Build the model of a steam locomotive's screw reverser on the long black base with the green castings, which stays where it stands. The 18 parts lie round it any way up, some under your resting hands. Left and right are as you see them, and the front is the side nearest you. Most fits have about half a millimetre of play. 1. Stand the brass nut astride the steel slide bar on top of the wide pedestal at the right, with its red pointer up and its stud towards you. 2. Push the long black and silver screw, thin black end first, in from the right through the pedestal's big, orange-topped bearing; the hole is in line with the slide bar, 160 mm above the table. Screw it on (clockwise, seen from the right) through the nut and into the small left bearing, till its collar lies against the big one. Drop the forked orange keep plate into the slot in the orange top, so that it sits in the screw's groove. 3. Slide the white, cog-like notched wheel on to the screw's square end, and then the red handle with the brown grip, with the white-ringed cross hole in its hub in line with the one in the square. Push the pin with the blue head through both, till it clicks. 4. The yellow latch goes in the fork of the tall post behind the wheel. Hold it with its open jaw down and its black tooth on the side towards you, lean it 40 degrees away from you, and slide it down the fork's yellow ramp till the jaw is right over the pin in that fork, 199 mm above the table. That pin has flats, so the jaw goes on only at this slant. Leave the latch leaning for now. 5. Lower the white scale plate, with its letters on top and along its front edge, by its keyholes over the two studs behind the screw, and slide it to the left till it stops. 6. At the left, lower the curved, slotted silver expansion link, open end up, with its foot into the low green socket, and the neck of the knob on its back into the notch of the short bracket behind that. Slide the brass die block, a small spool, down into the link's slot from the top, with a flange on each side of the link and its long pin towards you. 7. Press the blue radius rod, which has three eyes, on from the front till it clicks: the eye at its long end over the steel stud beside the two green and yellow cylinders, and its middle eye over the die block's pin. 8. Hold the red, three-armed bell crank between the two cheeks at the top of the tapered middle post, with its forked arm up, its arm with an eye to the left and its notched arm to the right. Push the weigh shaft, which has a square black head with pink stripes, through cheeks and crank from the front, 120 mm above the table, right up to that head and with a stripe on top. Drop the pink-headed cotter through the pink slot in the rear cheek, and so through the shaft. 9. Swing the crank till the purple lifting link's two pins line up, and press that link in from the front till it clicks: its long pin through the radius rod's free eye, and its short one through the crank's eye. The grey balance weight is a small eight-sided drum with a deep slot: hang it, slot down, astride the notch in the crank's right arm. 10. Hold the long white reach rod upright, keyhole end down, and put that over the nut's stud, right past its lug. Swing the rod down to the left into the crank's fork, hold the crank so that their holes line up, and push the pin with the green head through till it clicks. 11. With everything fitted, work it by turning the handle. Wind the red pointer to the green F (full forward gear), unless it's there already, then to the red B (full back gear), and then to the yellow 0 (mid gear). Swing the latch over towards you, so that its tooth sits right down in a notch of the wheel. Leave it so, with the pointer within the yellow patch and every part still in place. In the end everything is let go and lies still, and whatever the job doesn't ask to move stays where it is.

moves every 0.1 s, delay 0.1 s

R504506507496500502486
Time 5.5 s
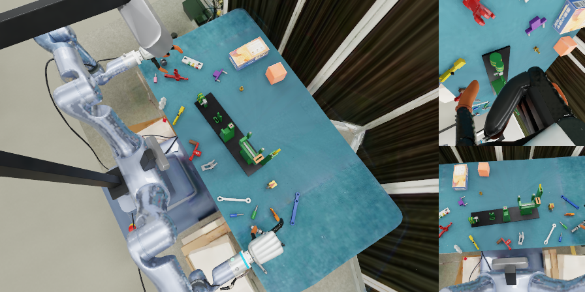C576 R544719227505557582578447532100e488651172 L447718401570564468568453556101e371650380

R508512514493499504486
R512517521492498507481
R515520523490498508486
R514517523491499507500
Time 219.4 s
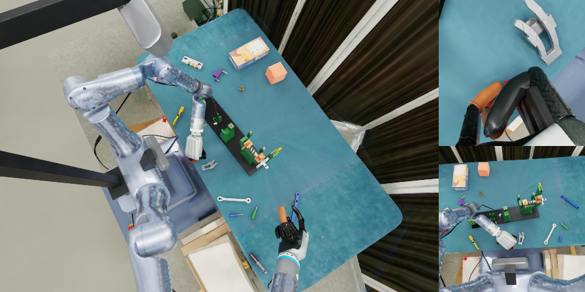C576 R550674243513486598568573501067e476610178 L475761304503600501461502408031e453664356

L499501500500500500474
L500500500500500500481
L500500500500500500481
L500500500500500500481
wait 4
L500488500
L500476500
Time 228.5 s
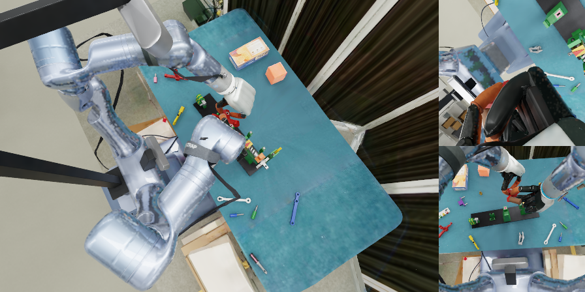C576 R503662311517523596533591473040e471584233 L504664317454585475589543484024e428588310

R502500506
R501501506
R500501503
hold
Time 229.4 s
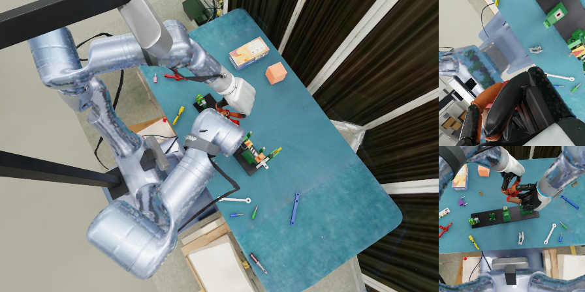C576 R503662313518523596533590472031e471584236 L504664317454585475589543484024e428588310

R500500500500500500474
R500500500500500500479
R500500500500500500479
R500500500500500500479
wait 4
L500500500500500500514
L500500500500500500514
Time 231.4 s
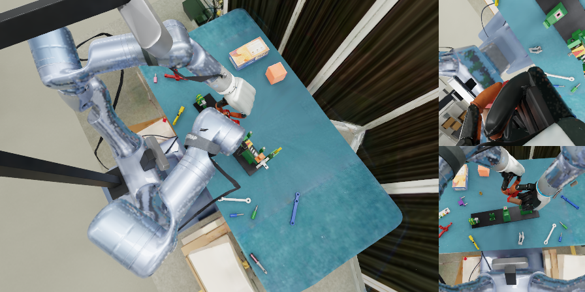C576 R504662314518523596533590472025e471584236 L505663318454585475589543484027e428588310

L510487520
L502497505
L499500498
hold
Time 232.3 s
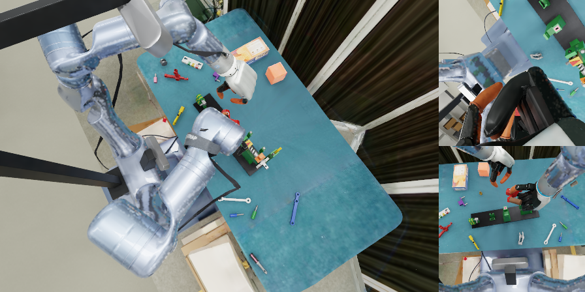C576 R504662314518523596533590472025e471584236 L504660329454585476589543484027e429588317

L481501524
L481501524
L479502527
L479502528
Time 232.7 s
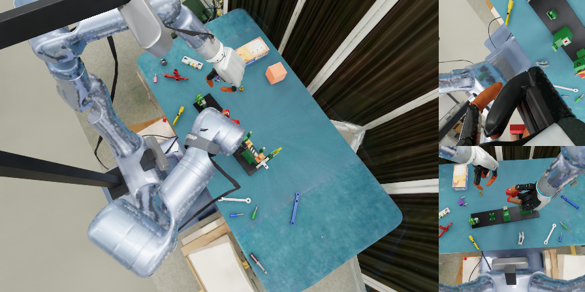C576 R504662314518523596533590472025e471584236 L496661340454585476589543484027e423585323

L479502527
L478502528
L478502528
L479502527
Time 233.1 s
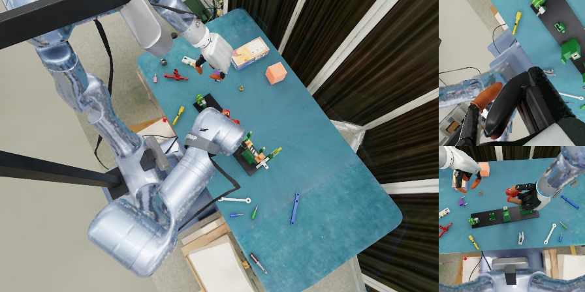C576 R504662314518523596533590472025e471584236 L487662352454586476589543484027e417583330

L478502527
L478502527
L478503527
L478503527
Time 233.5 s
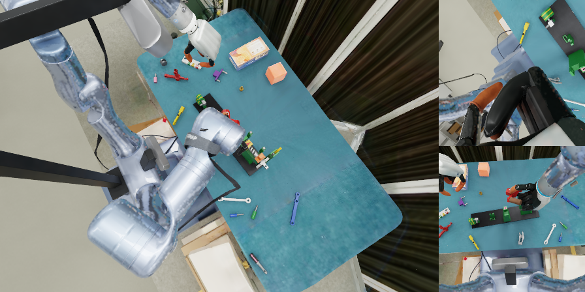C576 R504662314518523596533590472025e471584236 L479662363454586476589543484027e412583336

L478502527
L481501525
L484501521
L487501516
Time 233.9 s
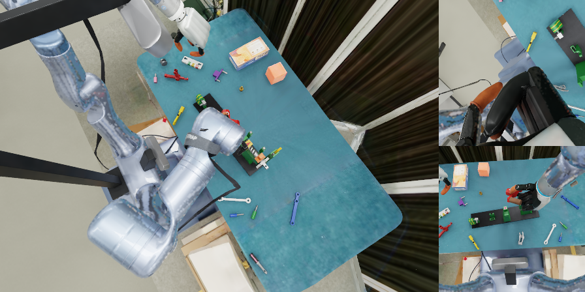C576 R503662314518523596533590472025e471584236 L470663374454585476589543484027e409584342

L490501512
L492501510
L494500508
L496500506
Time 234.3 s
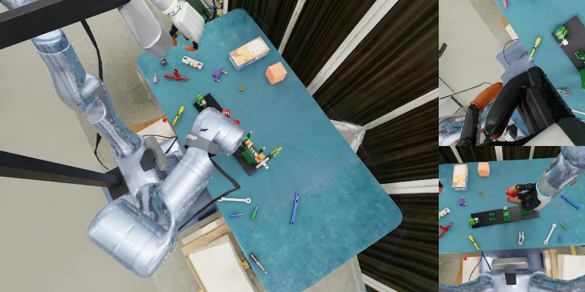C576 R503662314518523596533590472025e471584236 L466664380454585476589544484027e408584345

L497500505
L496500504
L496500504
L496500505
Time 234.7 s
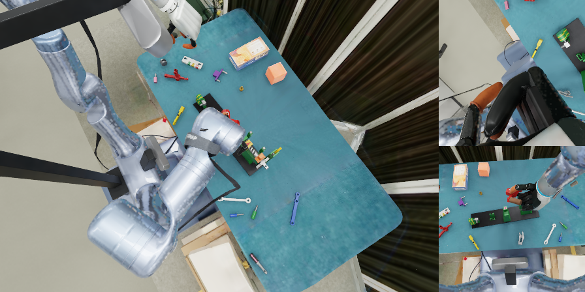C576 R503662314518523596533590472025e471584236 L464664382454585475589543484027e407585346

L498499504
hold
hold
hold
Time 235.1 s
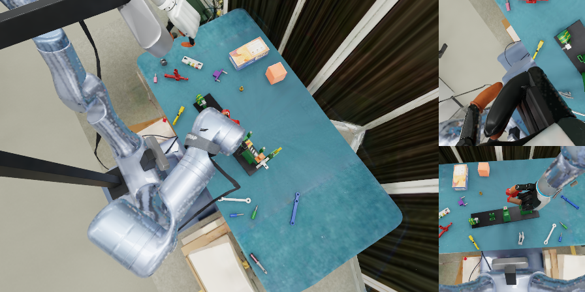C576 R503662314518523596533590472025e471584236 L463664383454585475589543484027e407585347

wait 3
R506500489
R512500479
R520502471
R521502468
R521502467
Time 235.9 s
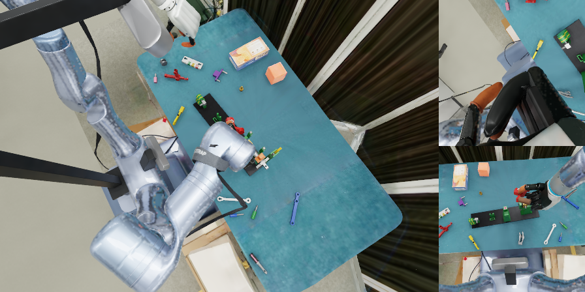C576 R508662305517523596534590473025e473584230 L463664383454585475589543484027e407585347

R513502480
R513502480
R516502473
R521502466
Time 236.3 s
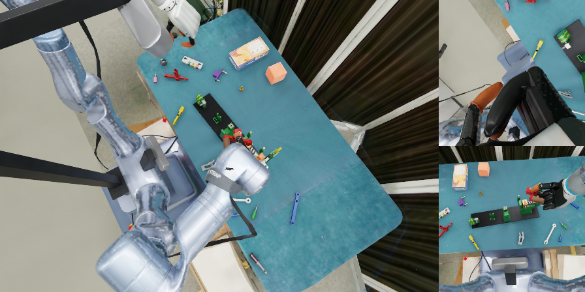C576 R514662296517523596534590473025e474584224 L463664383454585475589543484027e407585347

R513502477
R514502478
R517501473
R522501467
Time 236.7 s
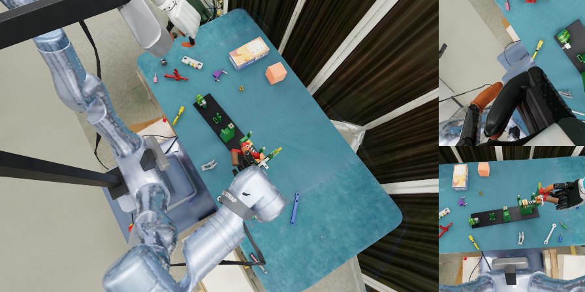C576 R520663285516523596534590473025e476585219 L463664383454585475589543484027e407585347

R515501478
R514502477
R516501472
R521501467
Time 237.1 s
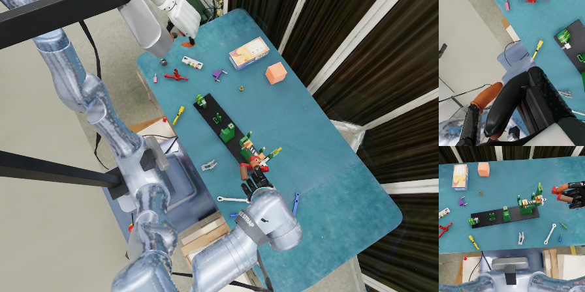C576 R526663275516523596534590473025e477586216 L463664383454585475589543484027e407585347

R514501479
R513502480
R513501479
R514502477
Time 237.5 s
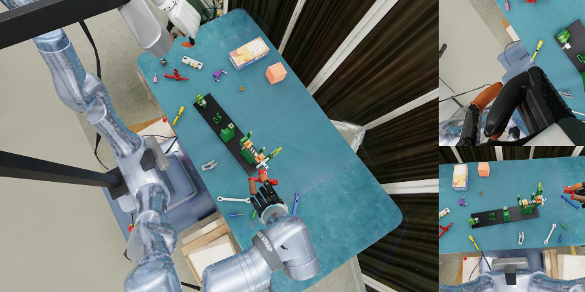C576 R532663265516523596534590473025e479587214 L463664383454585475589543484027e407585347

R510502482
R508501486
R507501489
R506501491
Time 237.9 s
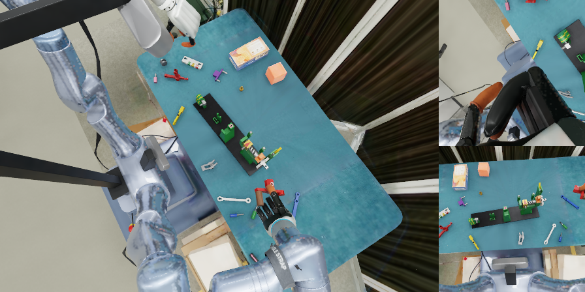C576 R536663259517523596534590472025e481588215 L463664383454585475589543484027e407585347

R505502492
R504502492
R504501492
R504501492
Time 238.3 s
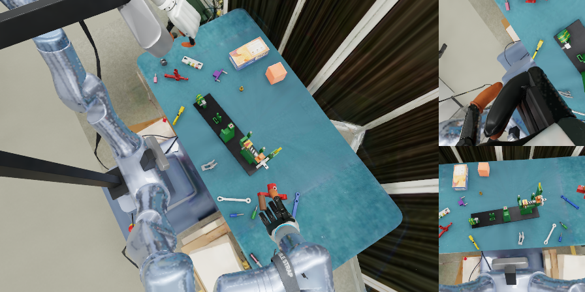C576 R537663256517523596534590472025e482589215 L463664383454585475589543484027e407585347

R504501494
R502501496
R501501498
hold
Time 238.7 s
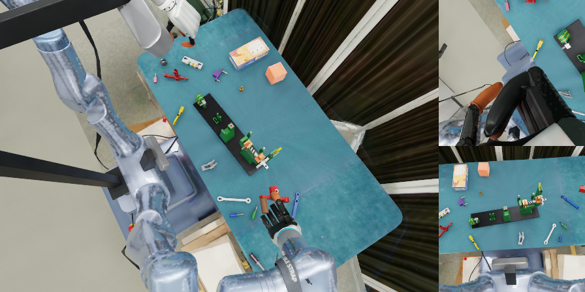C576 R539663254517523596533590472025e483589215 L463664383454585475589543484027e407585347

hold
R497510501500502503490
R494518503501504506490
R493518504501507510490
R495515503501510513490
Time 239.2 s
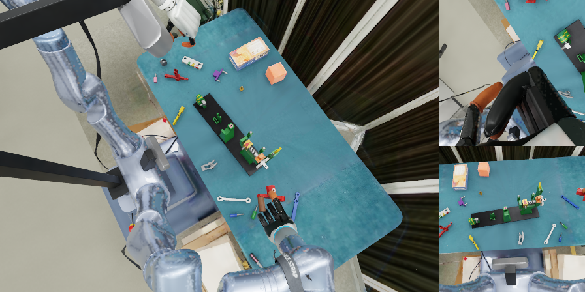C576 R537668255520523595527592472025e485590217 L463664383454585475589543484028e407585347

R495514502502511515490
R496514502502512516490
R496513502502512516490
R495513503502511516490
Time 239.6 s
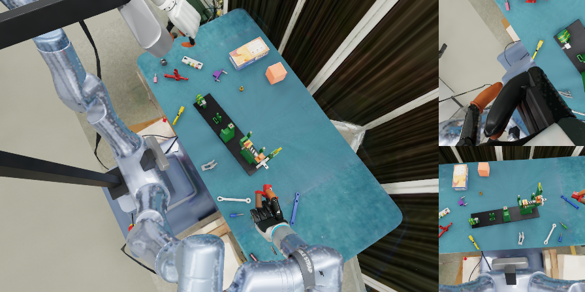C576 R535673256530526592502596472025e493594221 L463664383454585475589543484028e407585347

R494514503502511516490
R494514503502511516490
R495513503502511516490
R495513503502511515490
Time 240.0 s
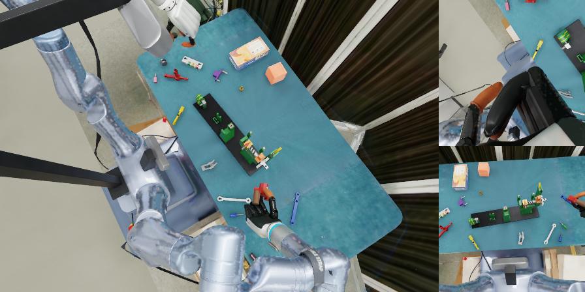C576 R533678258539531587475594477025e500600223 L463664383454585475589543484028e407585347

R495513503502511515490
R495513503502511516490
R495513503502510516490
R494513503502510516490
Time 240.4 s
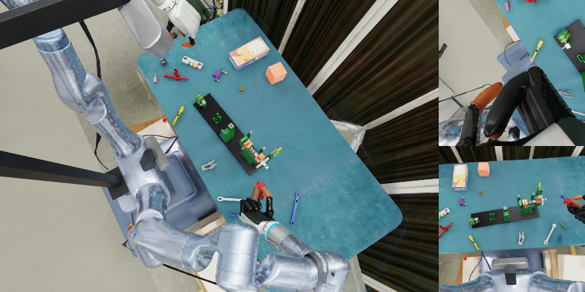C576 R532684259545538581452587486025e507607223 L463664383454585475589543484028e407585347

R494513503502511516490
R495513503503511515490
R495513503503511515490
R495513503502511516490
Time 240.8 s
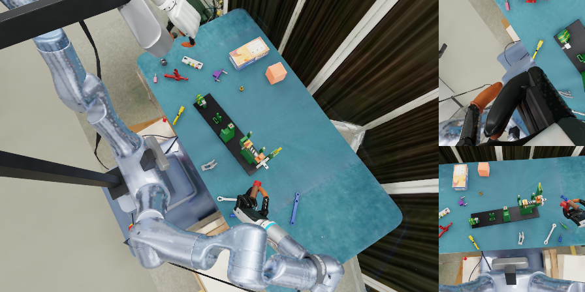C576 R530689260548546575432574498025e512615222 L463664383454585475589543484028e407585347

R495512503502511516490
R495512503503511515490
R495513503503511515490
R494513504502512516490
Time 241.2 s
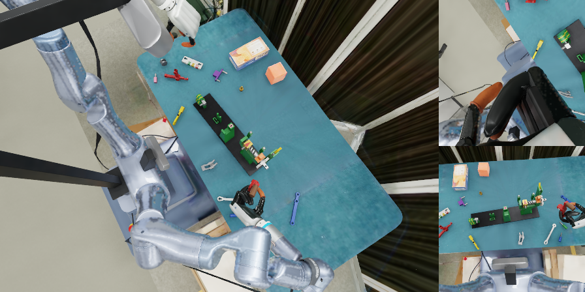C576 R528694261549555568419557513025e515623220 L463664383454585475589543484028e407585347

R494513504502512516490
R494512503503511516490e503517487
R494512503503511516490e502517485
R495513503502511515490
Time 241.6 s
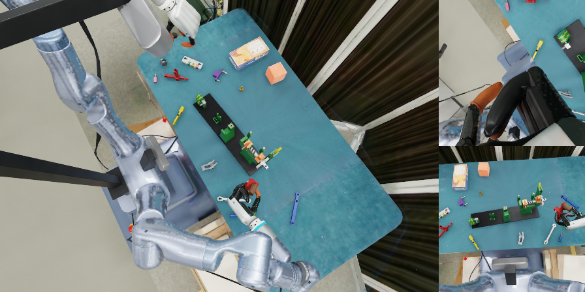C576 R526699263546564562411536529025e517631216 L463664383454585475589543484028e407585347

R495513503502511515490
R495513503502511515490
R494513503503512516490
R495512504503512516490
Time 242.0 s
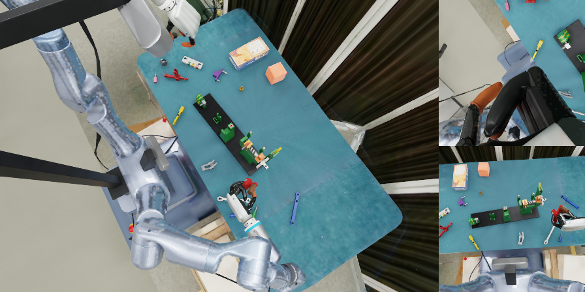C576 R524705264541572557412515544025e518638213 L463664383454585475589543484028e407585347

R495512503502511516490
R495512504502511515490e497514486
R494513504503512515490e496514484
R494513503503512515490
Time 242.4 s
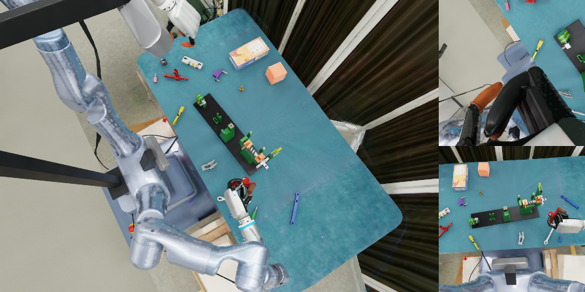C576 R522710266533578553419494559025e517644209 L463664383454585475589543484028e407585347

R495513503502511516490
R495513503502511516490
R495513503502512515490
R495513503502512516490
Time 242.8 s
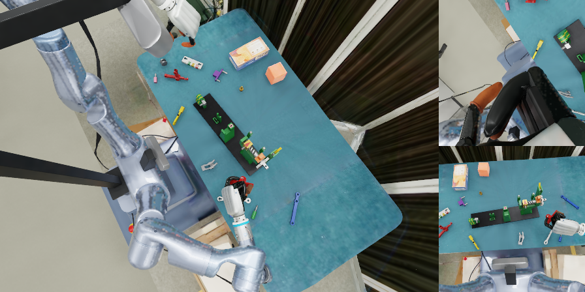C576 R520715267523583551434475570025e516651205 L463664383454585475589543484028e407585347

R495513503502512516490
R495513503502511515490
R495513503502511516490
R495513504502512516490e493513489
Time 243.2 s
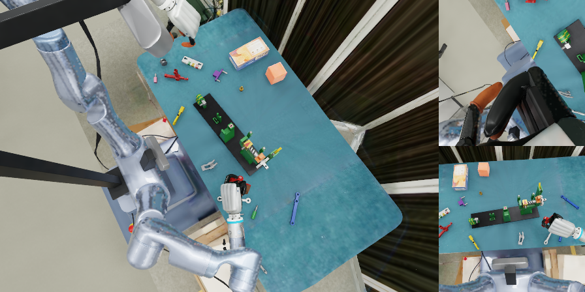C576 R519720268512585551453460579025e514657203 L463664383454585475589543484028e407585347

R494513504502512515490e492513489
R495513503502512515490
R495513503502511516490
R495513503502511516490
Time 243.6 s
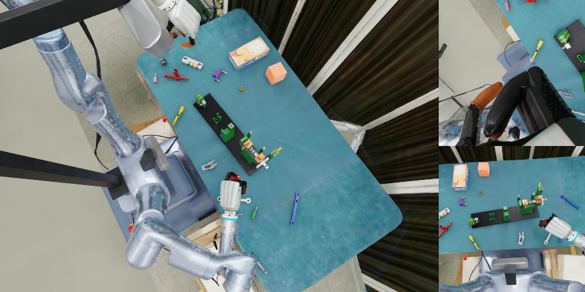C576 R517726269502585552478450583025e511662200 L463664383454585475589543484028e407585347

R495513503502512516490
R494513503502512516490
R494513504502512516490
R494513504502511516490
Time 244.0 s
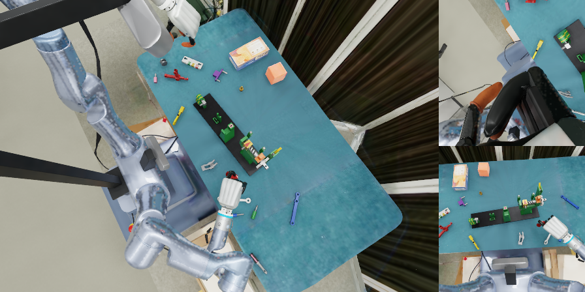C576 R515731271491583555504445583025e509667198 L463664383454585475589543484028e407585347

R495513503502511516490
R495512503502512515490
R494512504502512516490
R494513504503511516490
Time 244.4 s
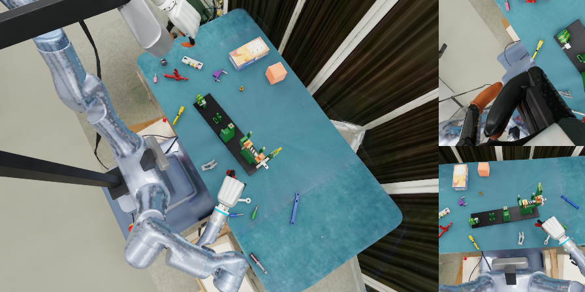C576 R513736272483578560530446579025e506672198 L463664383454585475589543484028e407585347

R494514503503511516490e496514507
R493515504502512516490e497514509
R493519505501508511490
R493521505501504507490
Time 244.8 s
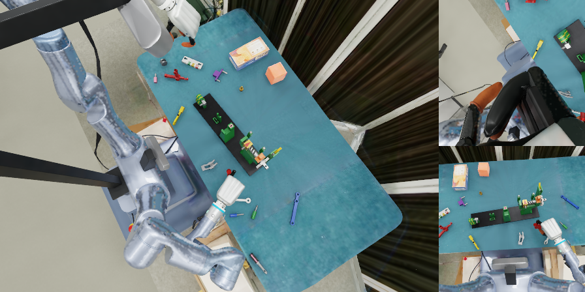C576 R511742273477572566553453570025e504678199 L463664383454585475589543484028e407585347

R494521503500503504490
R495516503501503503490
R496510503501502503490e498509509
R498508501e501506511
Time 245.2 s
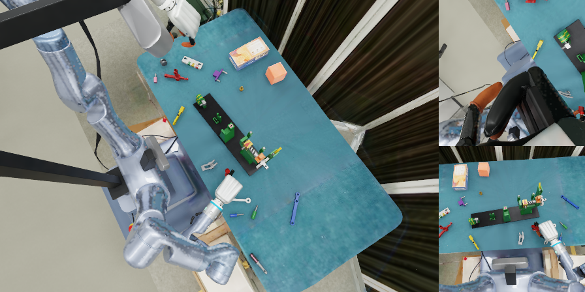C576 R509749275475570567559456567025e501683201 L463664383454585475589543484028e407585347

R499508501
R499508501
R499507501
R498508500
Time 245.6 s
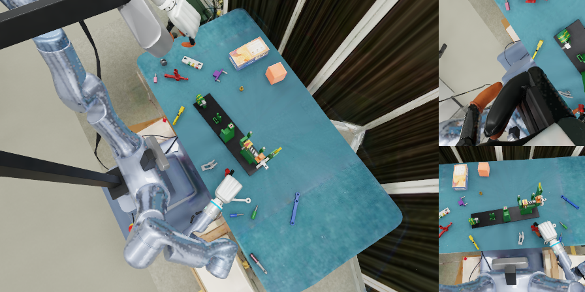C576 R509752275475569568559456567025e500686204 L463664383454585475589543484028e407585347

R498508500
R498507500
R499504500
Re502501505
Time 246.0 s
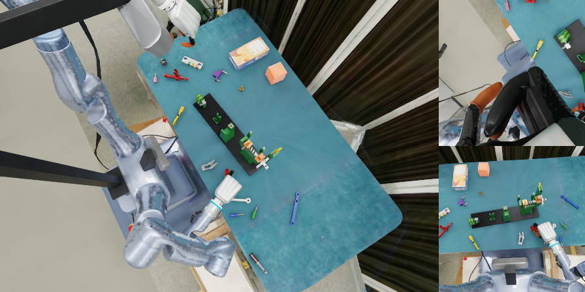C576 R508755275475569568559456567025e499687205 L463664383454585475589543484028e407585347

Re502501505
hold
hold
hold
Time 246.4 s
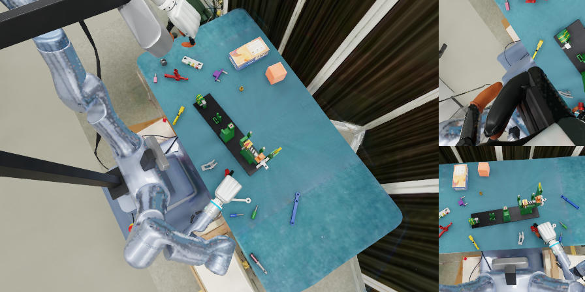C576 R508755275475569568560456567025e499688206 L463664383454585475589543484028e407585347

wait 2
R500501500
R500502500501500500490
R500503499502501500490
R500504499
R500503500
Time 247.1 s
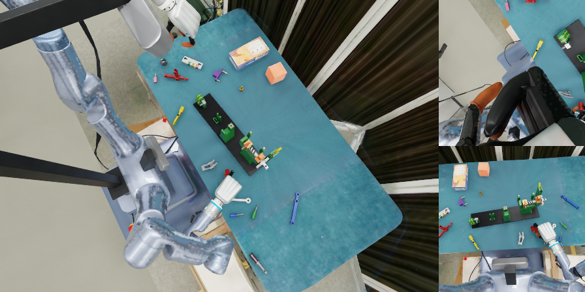C576 R509756275476568569560455566025e498689206 L463664383454585475589543484028e407585347

R500503500
R499504499
R499504499
R499502500
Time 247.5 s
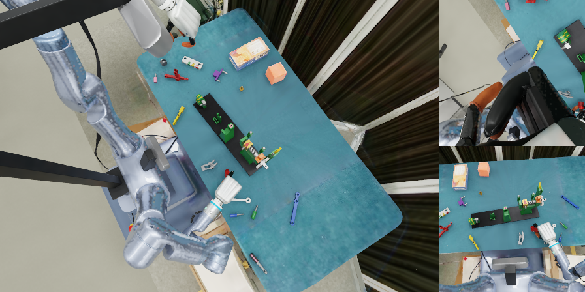C576 R509757275476568569560454566025e497690206 L463664383454585475589543484028e407585347

hold
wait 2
R500501500501500500517
R500501500501500501517
R500500500500500500513
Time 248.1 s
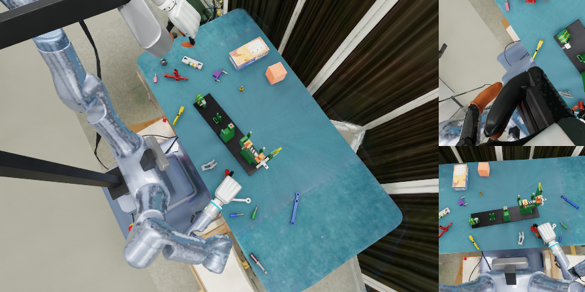C576 R509758275476567570560454565027e497690206 L463664383454585475589543484028e407585347

R500500500500500500505
hold
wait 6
R501489495
R503478491
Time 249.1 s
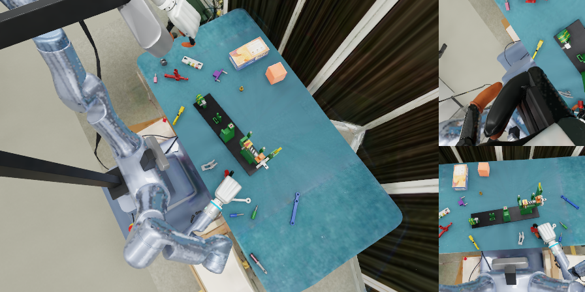C576 R508757275475567570560454565031e497689206 L463664383454585475589543484028e407585347

R503476493499494496500
R501479496499488493500
R500486498498485491500
R499492499498484490500
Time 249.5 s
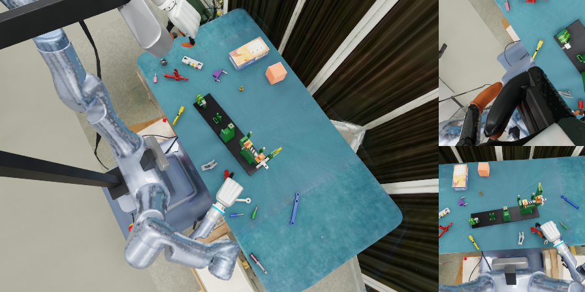C576 R509749272473570566550452572031e503682204 L463664383454585475589543484028e407585347

R499496500498483491500
R499496501498483491500
R499496501498483490500
R499497500498483490500
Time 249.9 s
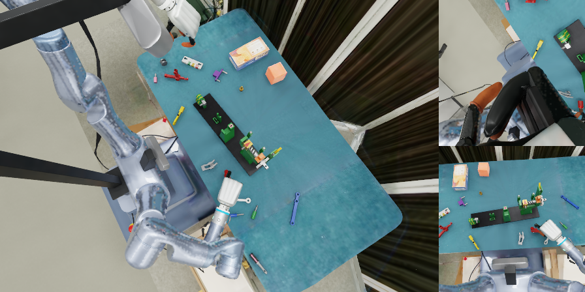C576 R509747272467576557525449582031e507678206 L463664383454585475589543484028e407585347

R499496500498483490500
R499496501498484490500
R499496501499484490500
R499497501499483491500
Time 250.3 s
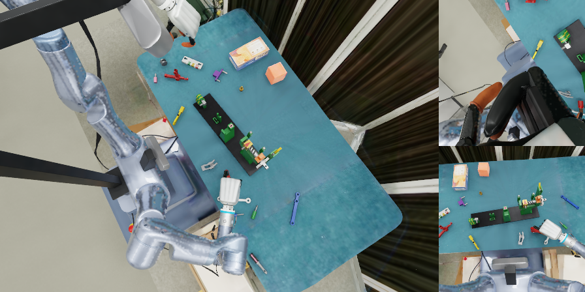C576 R508746272466582547497450586031e510674210 L463664383454585475589543484028e407585347

R499497501498483491500
R499497501498483490500
R499497500498483490500
R499497500498484490500
